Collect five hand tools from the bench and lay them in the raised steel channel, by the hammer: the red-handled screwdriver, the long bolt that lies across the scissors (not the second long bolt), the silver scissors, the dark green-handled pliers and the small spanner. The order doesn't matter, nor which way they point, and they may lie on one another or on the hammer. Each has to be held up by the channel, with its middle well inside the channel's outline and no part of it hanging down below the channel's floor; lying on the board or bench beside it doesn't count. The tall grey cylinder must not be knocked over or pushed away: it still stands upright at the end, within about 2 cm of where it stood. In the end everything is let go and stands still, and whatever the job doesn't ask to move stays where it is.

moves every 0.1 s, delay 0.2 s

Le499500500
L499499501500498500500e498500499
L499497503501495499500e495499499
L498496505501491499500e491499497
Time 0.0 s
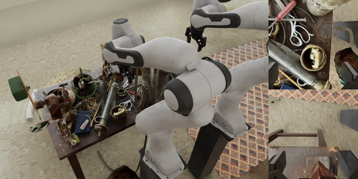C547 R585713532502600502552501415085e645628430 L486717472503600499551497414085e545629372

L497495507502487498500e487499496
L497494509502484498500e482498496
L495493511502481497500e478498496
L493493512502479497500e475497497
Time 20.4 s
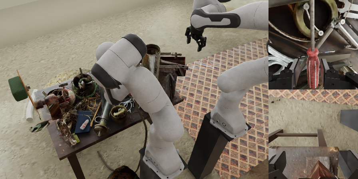C547 R585713532502600502552501415085e645628430 L489776498525592529533463587030e485634409

L506505506
L506506506
L507506506501500497500
L507505505501500497500
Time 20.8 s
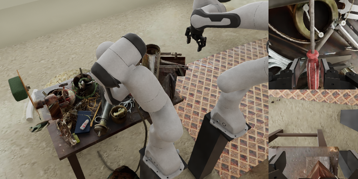C547 R585713532502600502552501415085e645628430 L489777499525592529533464587030e484634411

L507504505501500497500
L507503505502500497500
L506503504502500497500
L506503504501500497500
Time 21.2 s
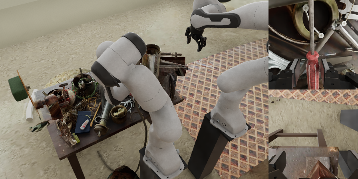C547 R585713532502600502552501415085e645628430 L489778499525593529533464587030e484634412

L507503503501500496500
L507502504501500496500
L505501504502500497500
L503501503
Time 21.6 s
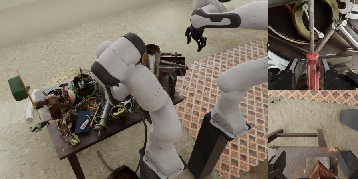C547 R585713532502600502552501415085e645628430 L490778499525592529533464587030e484635412

L501500502
hold
hold
L498499499
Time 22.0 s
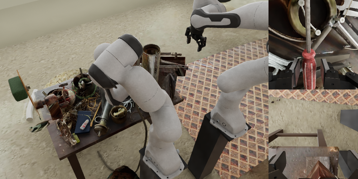C547 R585713532502600502552501415085e645628430 L491779500528591530532462587030e481636412

L498499498
L498499498
L498499498
L498499498
L499499498
L499500498
hold
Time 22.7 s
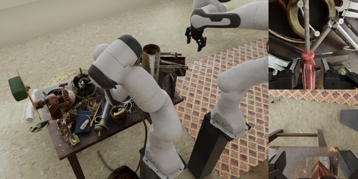C547 R585713532502600502552501415085e645628430 L491779500527591531532461587030e481637411

L501500498499500500470
L501500498499500500470
L501500498499500500471
L501500498499500500482
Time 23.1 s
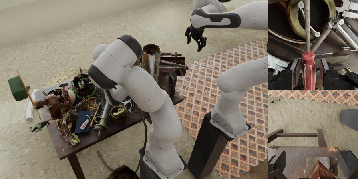C547 R585713532502600502552501415085e645628430 L491779500527591531532461587023e481637411

L501501498499500500482
L501501498499500500482
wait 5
L497491497
L494482496500500499490
L480472494501500497490
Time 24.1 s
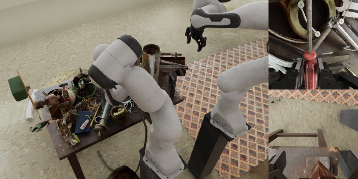C547 R585713532502600502552501415085e645628430 L491779500528591531532461587018e481636410

L465466491501500496490
L454454490503507498490
L448443493506514501490
L455437501509522505490
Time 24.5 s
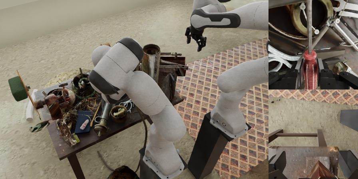C547 R585713532502600502552501415085e645628430 L487772498532590529532461586018e483635402

L465436507510528508490
L479439513511533509490
L489441517512535509490
L495444518512536509490
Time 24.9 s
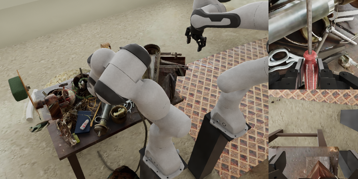C547 R585713532502600502552501415085e645628430 L475757494532591524553461576018e488632389

L497446517511537509490
L499449516511537509490
L500450516510537510490
L502452515510537510490
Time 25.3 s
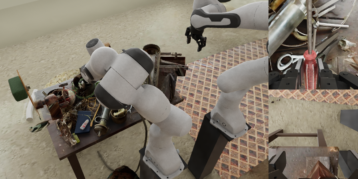C547 R585713532502600502552501415085e645628430 L474744497530594517581465547018e489633385

L503453515509537510490
L505454515508537509490
L507455516508537509490
L509457518507538509490
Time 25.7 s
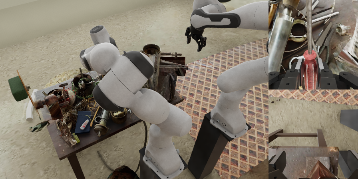C547 R585713532502600502552501415085e645628430 L475733499524597510596475511018e489634383

L511458518506538509490
L513460518505538509490
L515462518505538508490
L517465518504539508490
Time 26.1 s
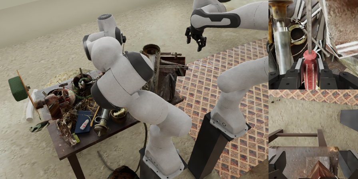C547 R585713532502600502552501415085e645628430 L479724502516599504595486472018e488634384

L518468517504539508490
L521471516503539507490
L523473516502539507490
L525477515501539507490
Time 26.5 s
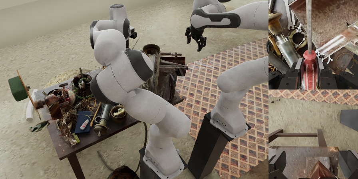C547 R585713532502600502552501415085e645628430 L484716505505600498578495437018e487633388

L526480515500539507490
L528485514500538507490
L529488514499538507490
L530494513498539507490
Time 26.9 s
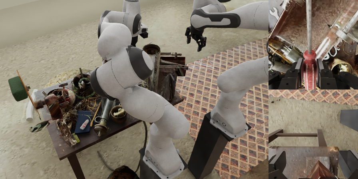C547 R585713532502600502552501415085e645628430 L494713508493600495543498409018e486633393

L531500511497539507490
L530507510497537507490
L529512508497535507490
L523513507498529506490
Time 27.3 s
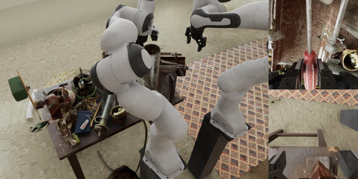C547 R585713532502600502552501415085e645628430 L503713510484599495509496401018e486633398

L517512507499523505490
L509507509501515503490
L504502510502508501490
L501499512503505500490
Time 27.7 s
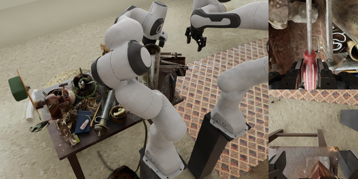C547 R585713532502600502552501415085e645628430 L511718509475597495480490403018e486633401

L500497512503503499490
L500497512504502499490
L500497512504502499490
L500498511503502499490
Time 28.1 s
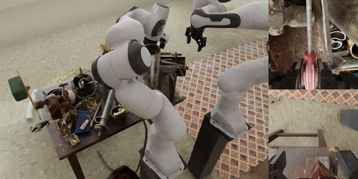C547 R585713532502600502552501415085e645628430 L511718509475597496478490403018e486632402

L499498507
L499499505
L499498503
L500498502
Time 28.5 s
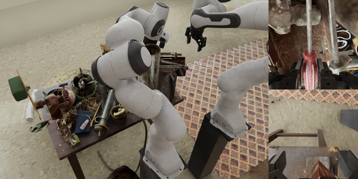C547 R585713532502600502552501415085e645628430 L511718512475597499476492403018e486633402

L500498502
L501499501
hold
hold
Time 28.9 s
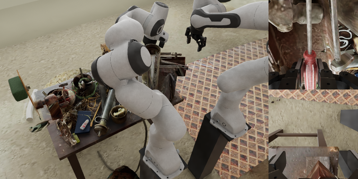C547 R585713532502600502552501415085e645628430 L511718512476597499476493403018e486633402

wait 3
L500507498
L500514498499498501490
L500518498
L502520498
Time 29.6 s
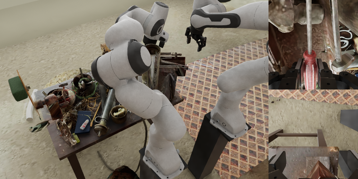C547 R585713532502600502552501415085e645628430 L511718512476597499476493403018e486633402

L503516498
L504512498
L504508498
L504506499
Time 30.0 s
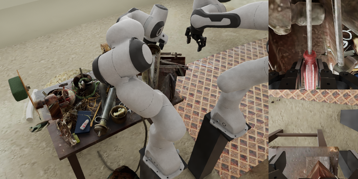C547 R585713532502600502552501415085e645628430 L510722512475597497476491403018e487632404

L503506499502499500514
L503506499502499500507
L503506498502499499507
L502504498
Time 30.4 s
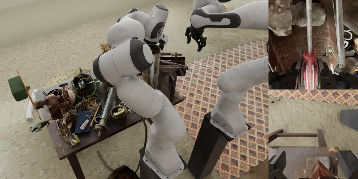C547 R585713532502600502552501415085e645628430 L510722512475597497476491403022e487632404

L501502498
hold
L498499499
L498499499
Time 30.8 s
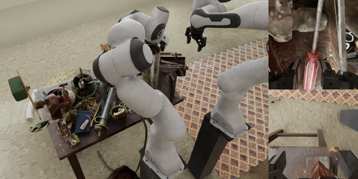C547 R585713532502600502552501415085e645628430 L512724512475597498477492403025e487632404

hold
hold
L501499499
L502499499
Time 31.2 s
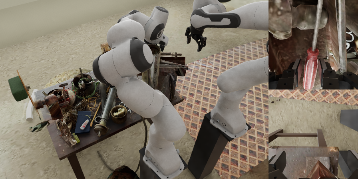C547 R585713532502600502552501415085e645628430 L511724512475597498478493403025e487632404

L502499499
L502499499
L502496499
L502492499
L502484499
L502476499
L500479498
L499483498
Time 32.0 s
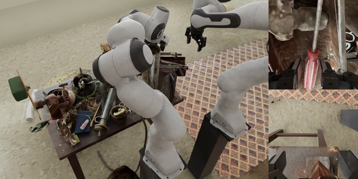C547 R585713532502600502552501415085e645628430 L512722512475597500477494403025e487632403

L499489497
L499493496497499500500
L499494496496499500500
L499494496497499500500
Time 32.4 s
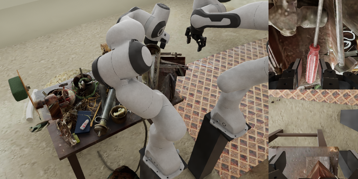C547 R585713532502600502552501415085e645628430 L512719513475597501477495403025e487632402

L500495498
L502496499
L504498499
L504500499
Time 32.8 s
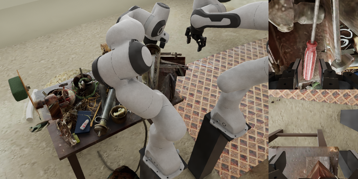C547 R585713532502600502552501415085e645628430 L511718512474597500478493403025e487632402

L503501500
L502501500
hold
hold
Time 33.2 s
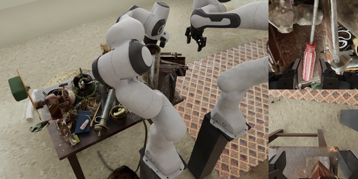C547 R585713532502600502552501415085e645628430 L511717512475597499478493403025e487632402

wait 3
L497491502500499499500
L495480503500498499500
L483476503502492497500
L473474502504486495500
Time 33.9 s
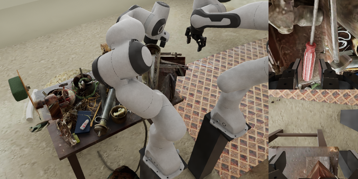C547 R585713532502600502552501415085e645628430 L511716512475597498478492403025e487632402

L461482495506477493500
L452490487507470492500
L449501479507465490491
L451508475506463490491
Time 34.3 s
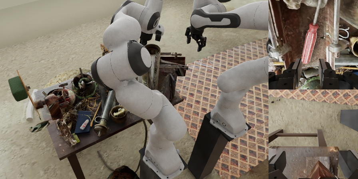C547 R585713532502600502552501415085e645628430 L501709513480598497496496400025e485633398

L456516473505462489492
L462523472504462489500
L469531473502462490500
L475537474501462490500
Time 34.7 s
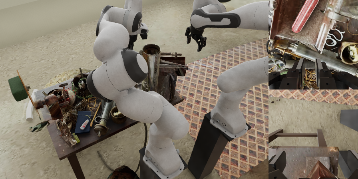C547 R585713532502600502552501415085e645628430 L487710506489599495529498404016e483635391

L481543475500461490500
L485547475499461490500
L490552475498461491500
L493554475497461491500
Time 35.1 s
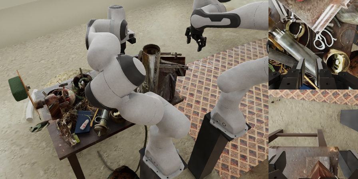C547 R585713532502600502552501415085e645628430 L477720498503600491563491422016e482638385

L497557475496461492500
L499559476496461492500
L501561478495461493500
L502563480494460494500
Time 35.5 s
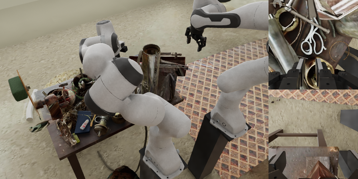C547 R585713532502600502552501415085e645628430 L476737490521597491587477456016e480640382

L504565485493460496500
L505566490492460497500
L508565501490461499500
L510564511489462500500
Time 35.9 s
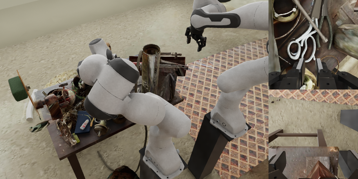C547 R585713532502600502552501415085e645628430 L478752485534594496593466489016e478641383

L511553524488466502500
L511542534488470503500
L508525538489476504500
L504514540491480504500
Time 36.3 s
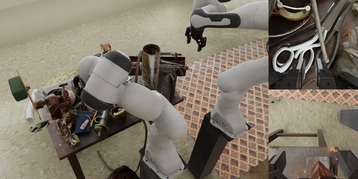C547 R585713532502600502552501415085e645628430 L484771489542591500587460527016e474642395

L496504529495487505500
L491500517498492505500
L488499507500494504500
L487500500501495503500
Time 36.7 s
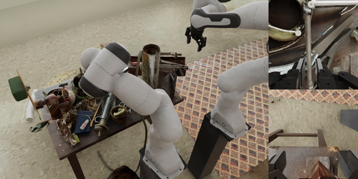C547 R585713532502600502552501415085e645628430 L489777499541591498582464545016e471644409

L488500499501496503500
L489499500501497503500
L492498500501497503500
L494498499501498503500
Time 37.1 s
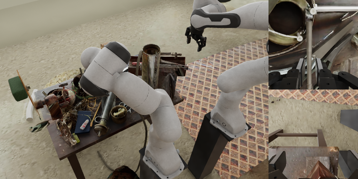C547 R585713532502600502552501415085e645628430 L488777500541591499581464547016e471644410

L496498498
L499499497
L501499496
L503500497
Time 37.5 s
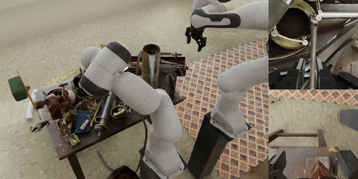C547 R585713532502600502552501415085e645628430 L486776501539592501580465548016e472644410

L504500498
L503500499
L502499500
hold
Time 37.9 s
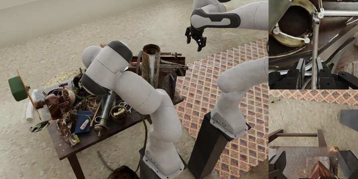C547 R585713532502600502552501415085e645628430 L486777500538592500581467548016e473643410

hold
hold
hold
hold
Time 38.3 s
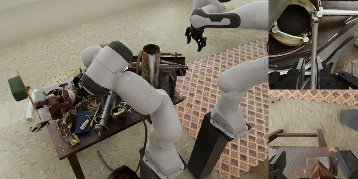C547 R585713532502600502552501415085e645628430 L486776500538592500581466548016e473643410

L503501504
L506501507499500500500
L506503507
L506504506
L505506506
L503507505
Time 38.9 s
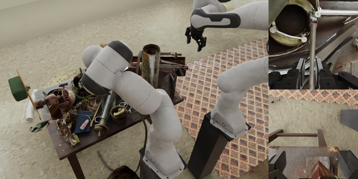C547 R585713532502600502552501415085e645628430 L487776500538592500581467549016e473643410

L502508504
L501510503
L501512502
L502513502
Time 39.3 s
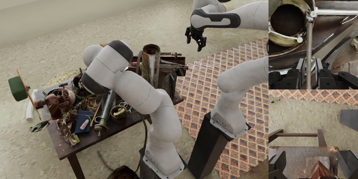C547 R585713532502600502552501415085e645628430 L488776501538592500581467549016e473643411

L502513503
L503513503
L503512503
L503512504
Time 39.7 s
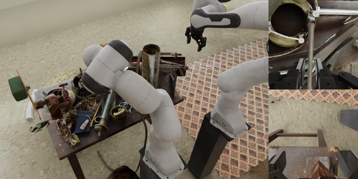C547 R585713532502600502552501415085e645628430 L488778500538592500580467549016e473643412

L503512504
L503513504
L503513504
L503513504
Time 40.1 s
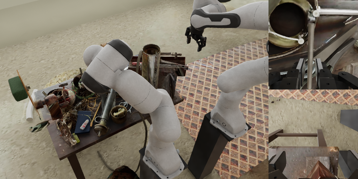C547 R585713532502600502552501415085e645628430 L489779500538593500580467550016e473643412

L503512504
L502511504
L502511504
L502510504
